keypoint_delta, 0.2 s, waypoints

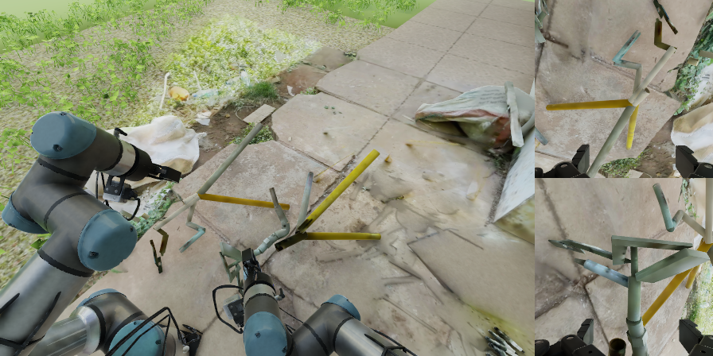R -33 728 276, -9 69 72, -40 -68 61, 87. L -287 517 443, 11 87 47, -97 0 24, 88. Camera 945, 0 76 65, 100 0 0

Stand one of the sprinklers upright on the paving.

R499508508489483515509517485
